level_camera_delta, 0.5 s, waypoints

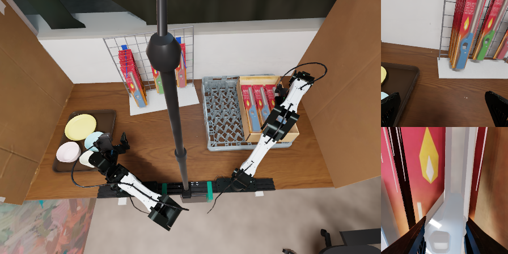R 480 821 570, 0 100 8, 100 0 -1, 36. L -372 776 393, -10 13 99, 99 -12 11, 91. Camera 976, -1 87 49, 100 1 0

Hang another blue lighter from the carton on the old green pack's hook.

R499458500500499500464 L500500500499500500500
